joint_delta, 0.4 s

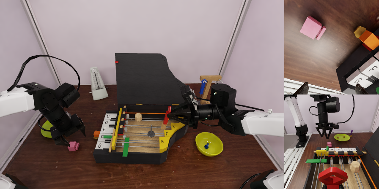R joints 29 75 35 28 -58 -10, 229 -115 223, 6 99 -12, 100 -6 0, 13. L joints -30 78 61 -65 9 -65, 204 255 117, 3 -20 -98, 56 -81 18, 65. Camera -163 -8 630, 78 -1 -62, -2 -100 -1

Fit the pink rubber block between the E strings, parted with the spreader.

R500500500500499503487 L626476491509563414504
